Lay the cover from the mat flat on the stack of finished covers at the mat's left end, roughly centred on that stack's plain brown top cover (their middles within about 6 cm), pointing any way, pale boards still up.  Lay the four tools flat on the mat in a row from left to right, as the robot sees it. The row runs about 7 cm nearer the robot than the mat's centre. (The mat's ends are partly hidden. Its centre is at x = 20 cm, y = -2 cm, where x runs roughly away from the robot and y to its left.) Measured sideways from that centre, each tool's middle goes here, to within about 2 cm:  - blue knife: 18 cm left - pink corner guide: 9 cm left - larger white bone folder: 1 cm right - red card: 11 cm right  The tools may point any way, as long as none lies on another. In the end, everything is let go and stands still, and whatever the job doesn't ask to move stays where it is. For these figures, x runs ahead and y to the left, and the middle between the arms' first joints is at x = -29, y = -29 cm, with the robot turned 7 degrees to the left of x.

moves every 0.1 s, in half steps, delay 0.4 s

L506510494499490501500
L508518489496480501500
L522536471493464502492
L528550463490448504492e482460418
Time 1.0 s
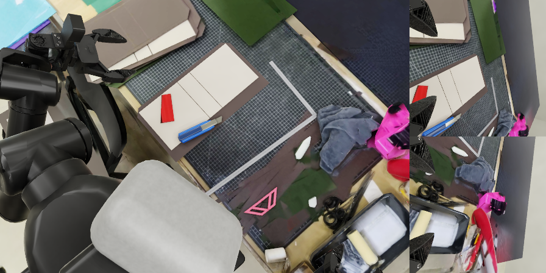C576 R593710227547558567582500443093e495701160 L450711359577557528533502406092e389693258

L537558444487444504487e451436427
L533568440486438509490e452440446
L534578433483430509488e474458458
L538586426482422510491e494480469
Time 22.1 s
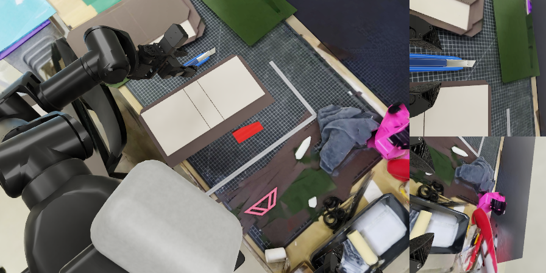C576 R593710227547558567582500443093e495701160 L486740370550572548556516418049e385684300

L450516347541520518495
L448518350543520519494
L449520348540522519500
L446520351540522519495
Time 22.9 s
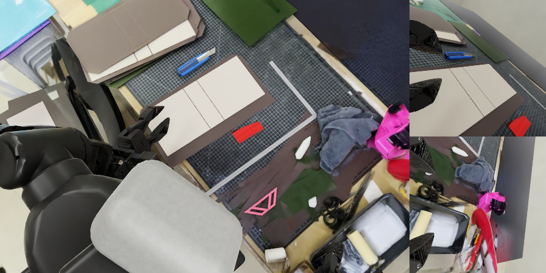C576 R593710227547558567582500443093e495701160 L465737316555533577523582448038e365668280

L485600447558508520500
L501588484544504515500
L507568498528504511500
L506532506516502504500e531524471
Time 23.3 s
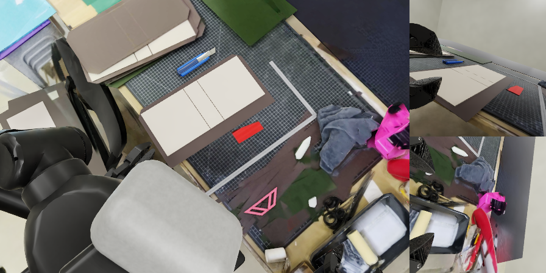C576 R593710227547558567582500443093e495701160 L457744296561514578508597477033e369674270

L503512503e510504479
L494504503
L494504500
L496502501
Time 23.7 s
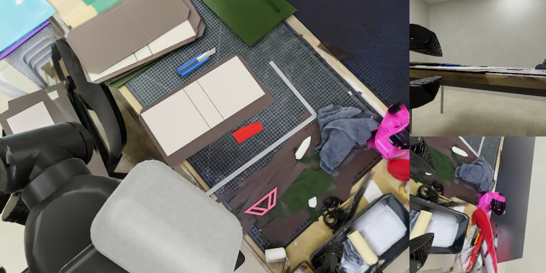C576 R593710227547558567582500443093e495701160 L458757294563499578501600501033e379686261

L496502501
hold
hold
hold
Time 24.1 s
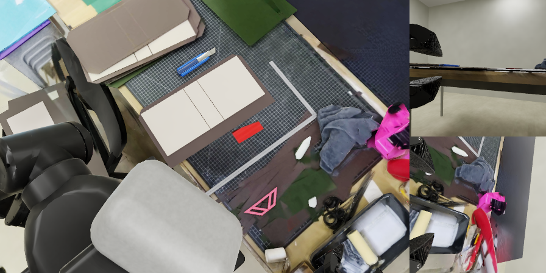C576 R593710227547558567582500443093e495701160 L458757294563499578501600501033e380686259

hold
L509500511
L517500525
L529498536500500500493
L533496540500500500493
L532494536501500499493e507506504
L527494532e507506501
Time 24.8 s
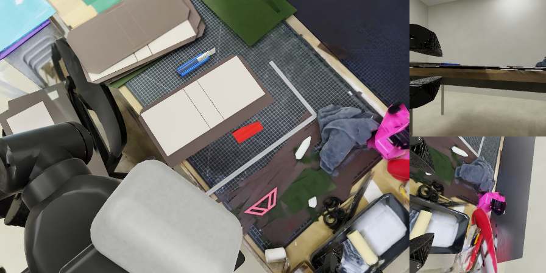C576 R593710227547558567582500443093e495701160 L459758296562500578499600500033e380686260

L515496520501500499474
L509496508501500499475
L506496503501500499483
L504498501
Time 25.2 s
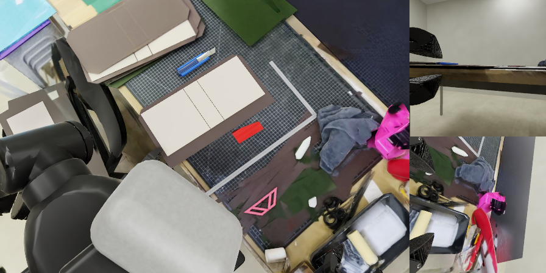C576 R593710227547558567582500443093e495701160 L464758303562501578499600500022e381688262

L504498501
L504498501
hold
hold
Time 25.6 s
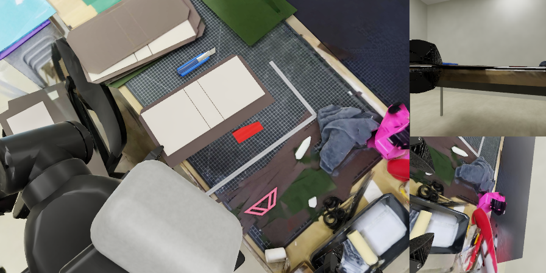C576 R593710227547558567582500443093e495701160 L465758304562500578499600500002e381688262

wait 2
L499478499
L499458499
L485422505503500497499
L475398509504500493499
L441428544
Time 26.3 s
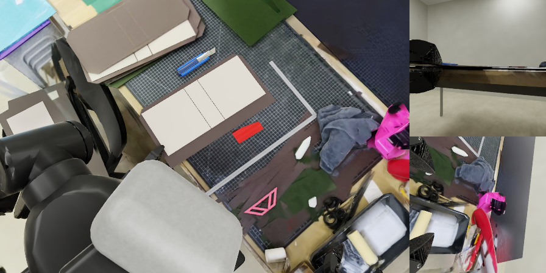C576 R593710227547558567582500443093e495701160 L465755304562500578499600501002e379686263

L415468574
L400490595501500504499
L404492594e461438543
L404494594501498501499e468444533
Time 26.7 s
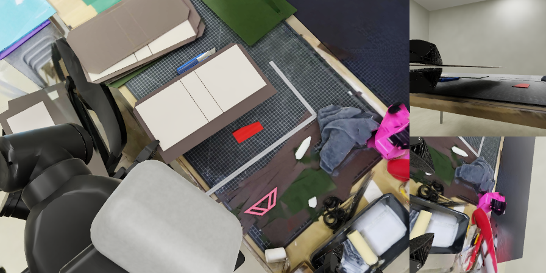C576 R593710227547558567582500443093e495701160 L457741309562497579503600502002e371677268

L397498595
L400498595
L403498595
L401498594501500504499e490470521
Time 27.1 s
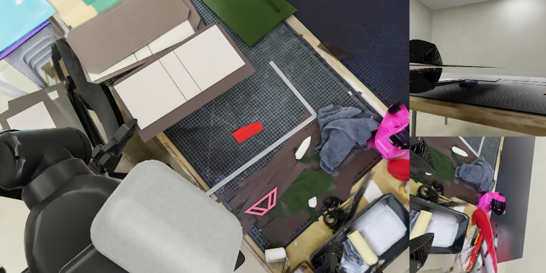C576 R593710227547558567582500443093e495701160 L438740328561497579503600501002e363666278

L401498594e493478510
L394500595501496504499
L397500598
L406508595501498501499
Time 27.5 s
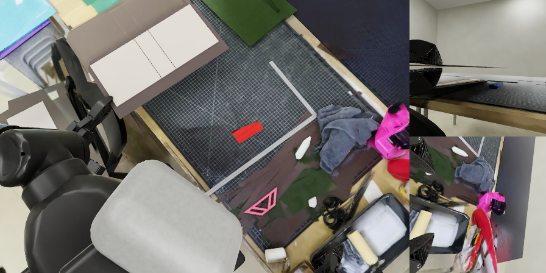C576 R593710227547558567582500443093e495701160 L419740346561498579503600501002e361660285

L408516595e524542521
L442542560500498503499e534566502
L467564532500496506499
L493556507
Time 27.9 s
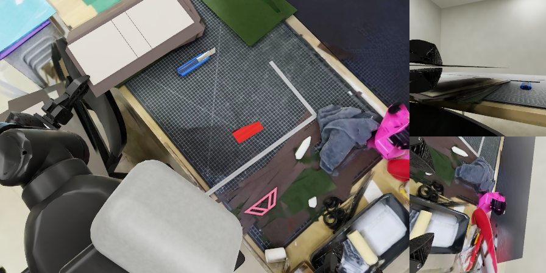C576 R593710227547558567582500443093e495701160 L400742364560498580502600500002e363662289

L499534504
L501514501
L501504501
hold
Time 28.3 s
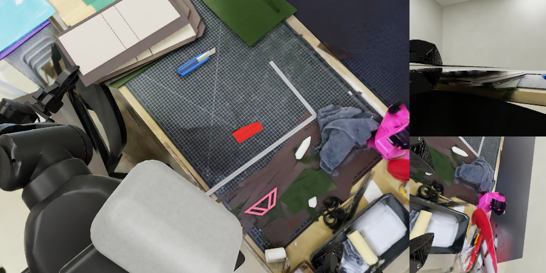C576 R593710227547558567582500443093e495701160 L394752370560500580499600500002e369671291

hold
L500500500500500500527
L500502500500500500527
L499502499500500500522
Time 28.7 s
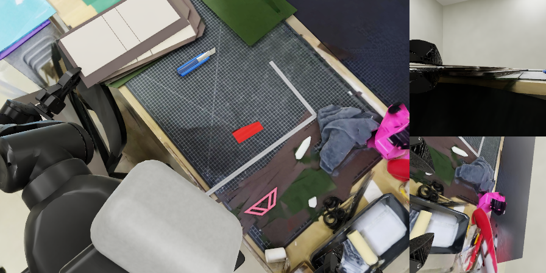C576 R593710227547558567582500443093e495701160 L394753370559500580500600500002e371675291

L499504499497500500509
L491502486
L483502478e497504477
L472502465500500500505e497508472
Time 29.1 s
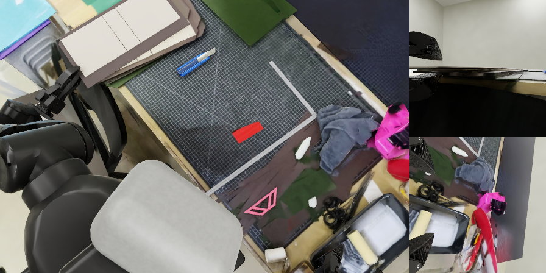C576 R593710227547558567582500443093e495701160 L394753370559500581500600501026e371675291

L458502460501496501505
L465502461501498501506
L474504467
L485504480
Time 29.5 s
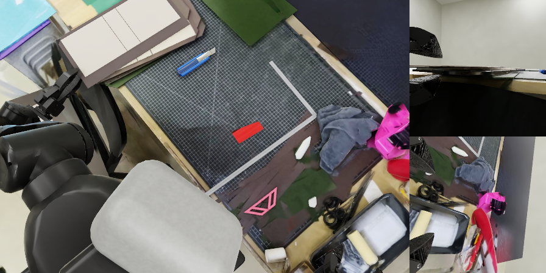C576 R593710227547558567582500443093e495701160 L392753366560500580500600500028e371675289

L494502492
hold
hold
hold
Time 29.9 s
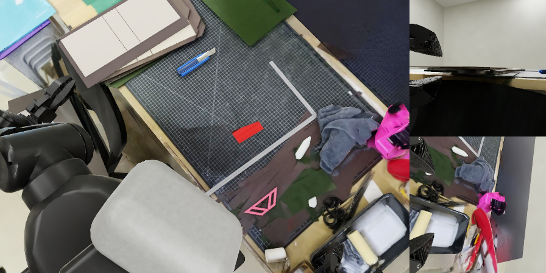C576 R593710227547558567582500443093e495701160 L386753361559500581500600501034e370675286

hold
R496508516 L500478500494500500500
R494516533497500503500 L500456500492502500500
R481534568494498506490e523506511 L503412500487506499500
R479542594493498504490 L510384501482506499500
R468550614493496507484 L561408509466502489500e452360490
R470552618493496507489 L609446516453496477500e474400486
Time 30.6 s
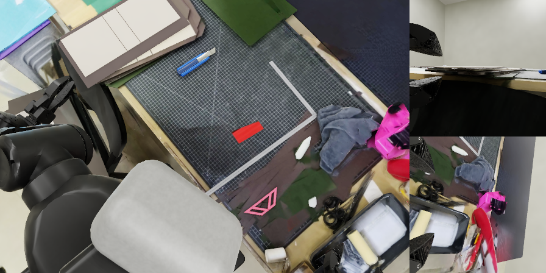C576 R593712230547559566582500443093e496702161 L387749360559502581500600497034e366667285

R470552624493496507486 L635460524453492468508
R470552621493498507490 L639476523453492471508
R468550622493498507486 L645486520453494471511
R468552619493498507490e518504582 L647486520453494471507e502496513
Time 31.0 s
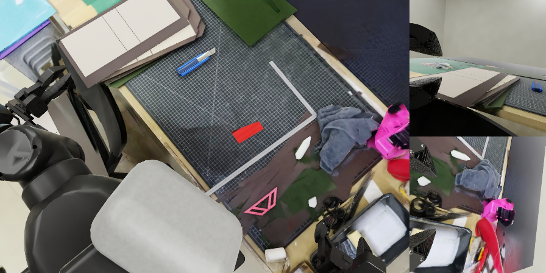C576 R589722249545564562582499442078e501704169 L397734362559517579508596474034e357645285

R471552619492498506486e528498572 L646486521454494473508e504510513
R472552615490498507490 L646480524456490471506
R474548611492498506486 L646480524456492471507
R479546602492498506490 L649480521457494470505
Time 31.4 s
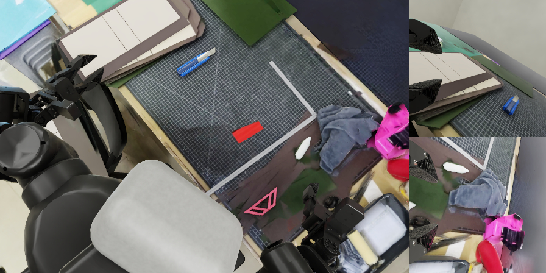C576 R583734274541571558581500442062e506706186 L427732368558535573531574440045e357639289

R484536577494498506491 L612482519468496478505e518536536
R493522554497500503495 L582484513481500485500e515532525
R498510526 L538490509491498492500
R497502509 L517494503
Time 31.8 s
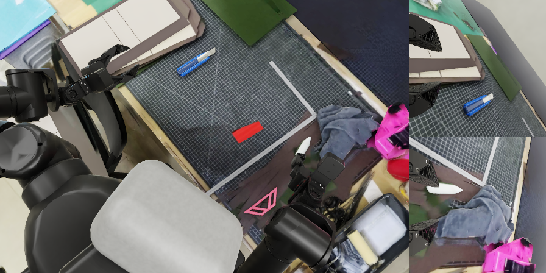C576 R578745295537576554582500443048e513704196 L453731372560547565547544424052e359642294

L504500499
hold
hold
R502514507
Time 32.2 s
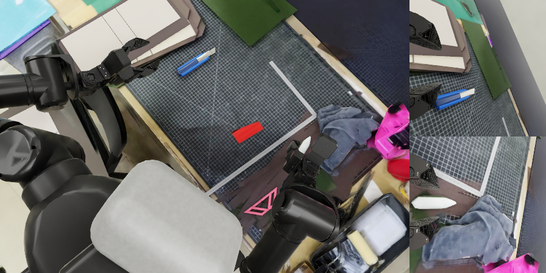C576 R577747300537577553582500442045e517703200 L460729373562547562550537422054e360646298

R502532513
R500552508
R501558504e524498481
R499548499e528498477
R503532494
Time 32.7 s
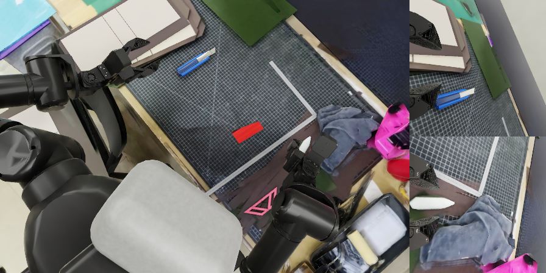C576 R578749302537576553582501442045e518703199 L460729373562547562550537422054e360646298

R501510501499500499460
R500506500499500499460
R500504497499500499464e520496488
R500504497499500501474e520496488
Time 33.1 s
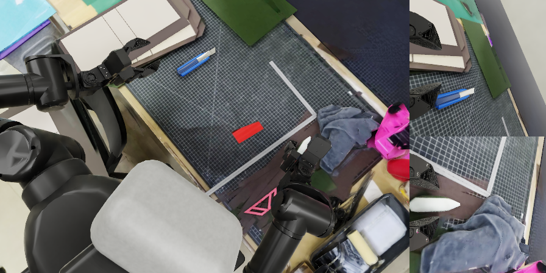C576 R578757302537576553582501442045e521703196 L460729373562547562550537422054e360646298

R503504494497498500474
R501504496499500499474
R500504497
R497504497
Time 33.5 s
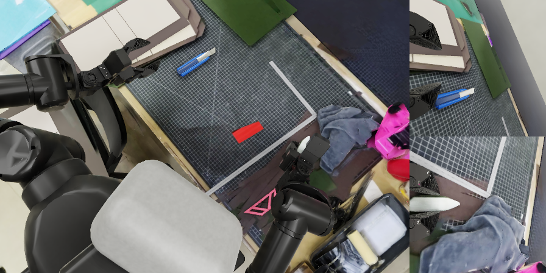C576 R578757303537576553582500442027e522703196 L460729373562547562550537422054e360646298

R497504497
R499504499
R499504499
R499504499
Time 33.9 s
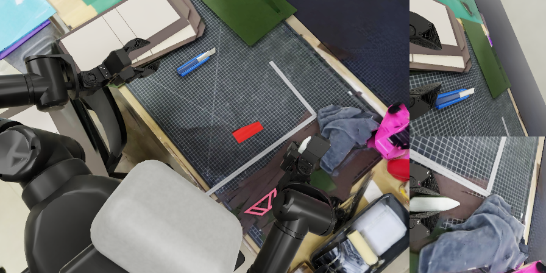C576 R578757302538576553582500442027e523703195 L460729373562547562550537422054e360646298

R497482500
R497460500
R471432525503494500490
R447414549504490499490e508492532
R411440570504484499490e501492537
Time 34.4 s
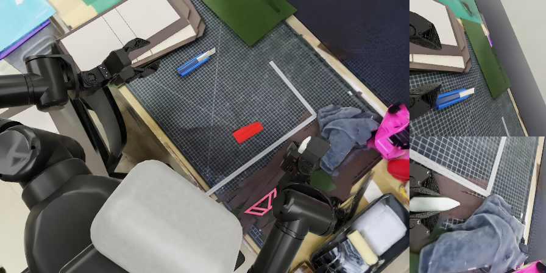C576 R577757302537577552582499443027e523702197 L460729373562547562550537422054e360646298

R395472577504480499490
R377494579501478501490
R380494579501480499490
R380492579501480499490
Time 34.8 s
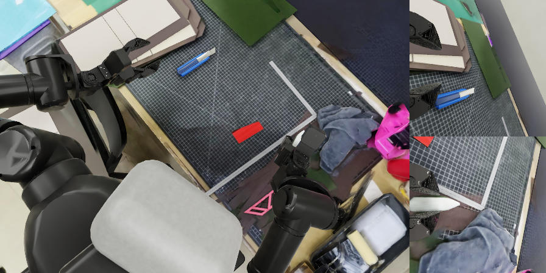C576 R567746308534577554585499448027e523702201 L460729373562547562550537422054e360646298

R380496576501478499490
R385500576501478499490
R385504573500476497490e561448564
R425536549499484496490
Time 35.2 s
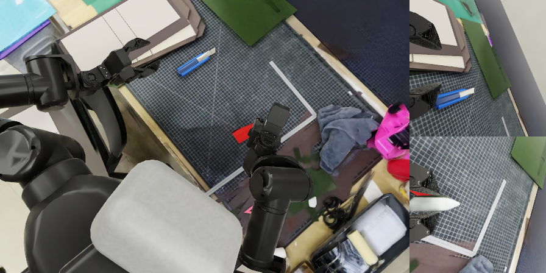C576 R539746325524577559592501462027e524698210 L460729373562547562550537422054e360646298

R469568526498494493490
R490564507
R496538501
R501510504
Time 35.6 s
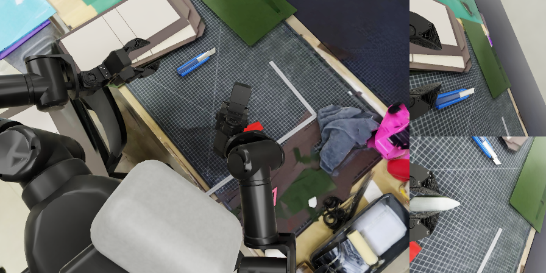C576 R520748338516576562596501473027e530693217 L460729373562547562550537422054e360646298

R501502501
hold
hold
R501502499500500500520 L514502486497500500500
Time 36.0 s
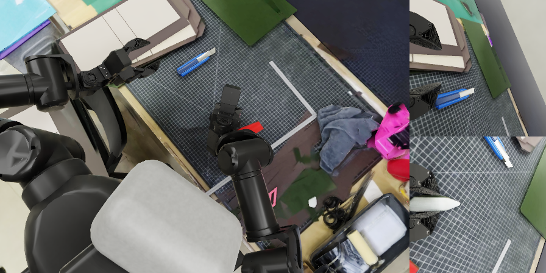C576 R519757338517577562596500474027e532691220 L460729373562547562550537422054e360646298

R501502499500500500520 L531504471496500501500
R501500499500500500518 L564504442492500503500
R497498500500500500508 L586506422487502504500
R499476501e521486504 L606504408486504503500
R499456501e528482505 L606506405487502504500e552548564
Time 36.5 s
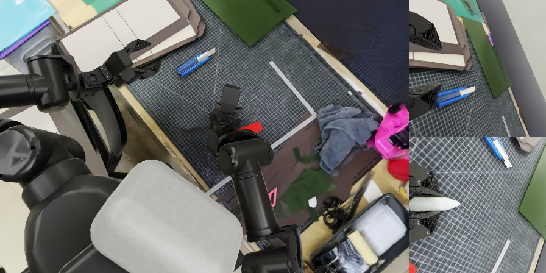C576 R519757338517577562596500474041e532690220 L464730369561550562550536421054e362647302

R520416491 L606508399486504503500e563562564
R529392475504502499500 L607506398484502502500
R560402449510508498500 L601508398486502503500
R575428425510512498500 L604506392486504503500
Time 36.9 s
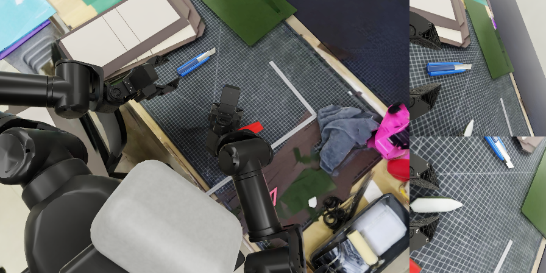C576 R519754338517577561596500473045e535689219 L480733354558557557549531419054e369653310

R587460401507514496506 L604506386484502502505e594650449
R583462402508514497506 L601504389486500500505e605640432
R586468399507514498507 L595508386483500500500
R587466401508514497500 L588512385483500500500
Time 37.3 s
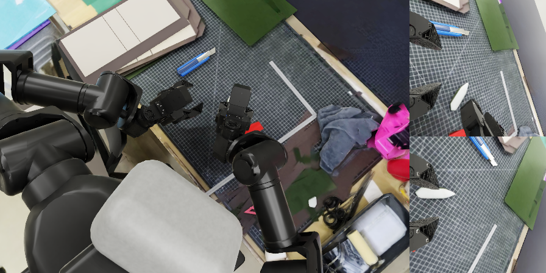C576 R529738326521575562595499470045e544688210 L498736334556566551548525416054e384671314

R587466401507512496505e515490384 L581514384483500503500
R584466401507512496500e506484384 L576518378483500506500e606566393
R587464401508514497505 L573518378485500505500e598552384
R587466398507514496500 L570520373482498505500
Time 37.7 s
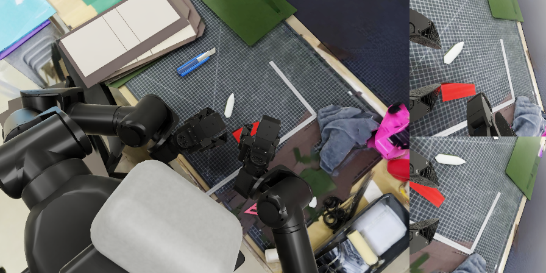C576 R546732306528572564592499461052e551688187 L516738312554572544547517414058e404695301

R587468398507514496505 L563522374483500506500
R587468398507514496500 L560520372485500505500
R587468395506514494505e492418387 L556520376485500505500
R586468397506512494500e490402396 L553520376485500507500
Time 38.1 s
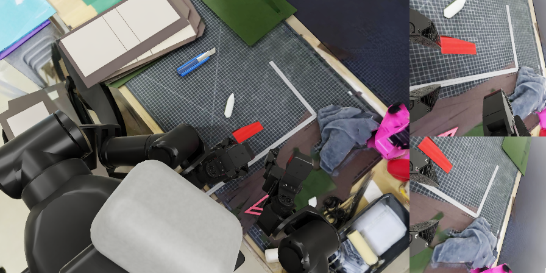C576 R562726286535568564588498453057e554681163 L529742288551578536547510412059e423705283

R586470397506512497505 L539516410489500506500
R587472395504512496500 L529510436494502503500
R577478400501512496500 L512506473
R545492433499506496500 L504502490
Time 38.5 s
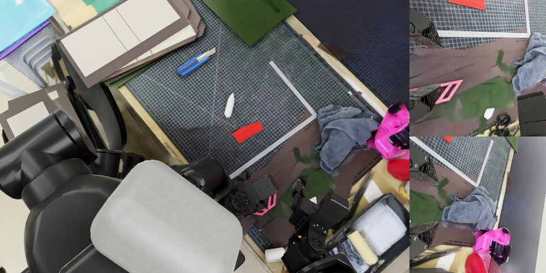C576 R582719263543563564583500444062e556657141 L542746262548584526547501412059e436706271

R547496428497506497500
R561486414503508500500 Le506500523
R582482395500512494500 Le508498527
R562486418501510496505 L499502504
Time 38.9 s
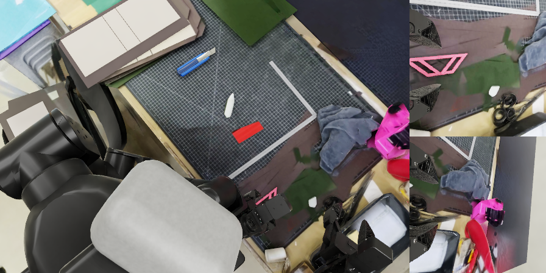C576 R596713247549560563579500438065e558626134 L544747256547585525547500411059e442706272

R543488444500506497505
R519492474501504499505
R507494493
R500498503
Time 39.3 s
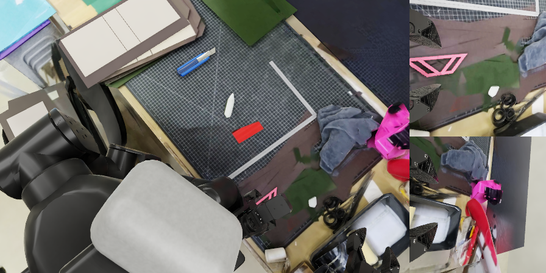C576 R608710231554558561575500434066e558609138 L544747256547585525547500412059e442706274

R500496506
R500496506
R500496506
R500496503
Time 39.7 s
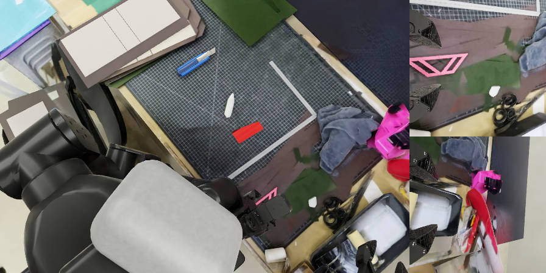C576 R610710228555558560574500433070e557606138 L544747256547585525547500412059e442706274

hold
hold
hold
hold
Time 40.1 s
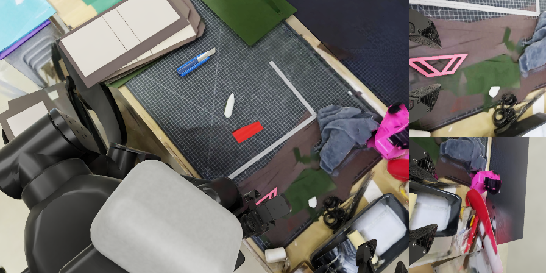C576 R610710229555557561574500433070e557607138 L544747256547585525547500412059e443706274

L506516503
L510534507
L509550508
L506556506
L501542501
L499526501
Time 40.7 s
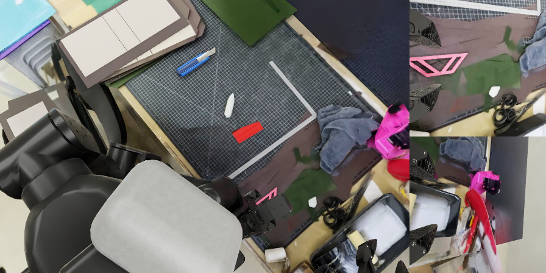C576 R610709229555557561574500433070e557606138 L546751257547585525547500412059e442706275

L501510499500500500460e505498521
L500504500500500500460e508498524
L500504500500502500460
L496508499500500500460
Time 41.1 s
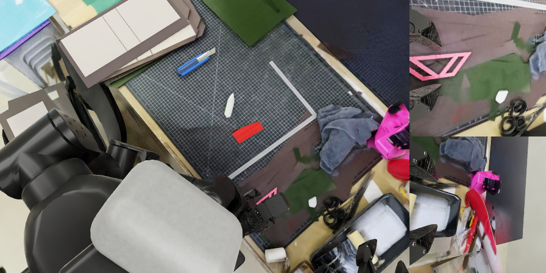C576 R610709229555557561574500433070e557606138 L546758257547585525547500412056e443705277

L496508499499500501460
L496508499500502503460
L494508497
L496508499
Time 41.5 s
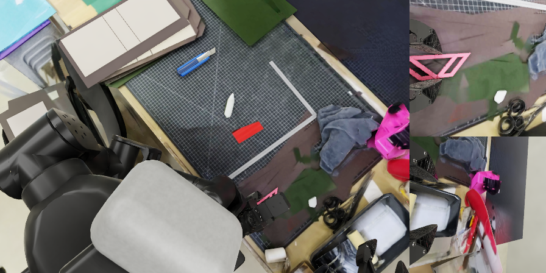C576 R610709229555557561574500433070e557606138 L547758257548584525548499412041e443705279

L496508499
L496508499
L496486499
L497464500
